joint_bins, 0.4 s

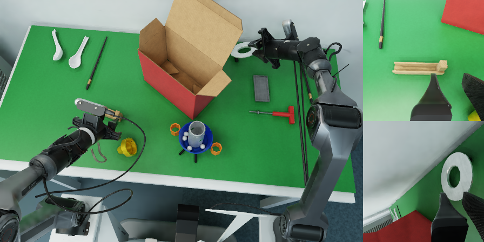R joints -2 130 -102 53 43 5, 565 -214 97, 54 51 -67, -40 -54 -74, 29. L joints -7 71 -16 42 -9 -37, 276 244 81, 68 -19 -71, -29 -96 -1, 42. Camera -30 1 861, 38 2 -93, 7 -100 0

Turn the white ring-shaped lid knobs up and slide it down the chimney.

125 125 145 145 120 120 77 128 128 128 128 128 128 108
